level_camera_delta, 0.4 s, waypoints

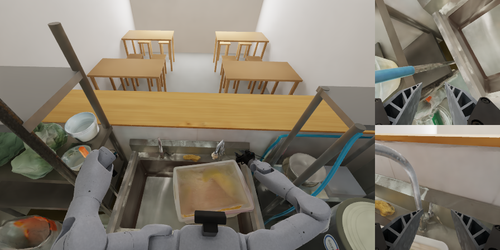R 365 985 698, -33 39 86, 93 0 36, 39. L -442 807 454, -34 87 35, 76 48 -44, 33. Camera 1457, 0 71 70, 100 0 0

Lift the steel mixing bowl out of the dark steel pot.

R500500500500500500501 L387422494495510526499
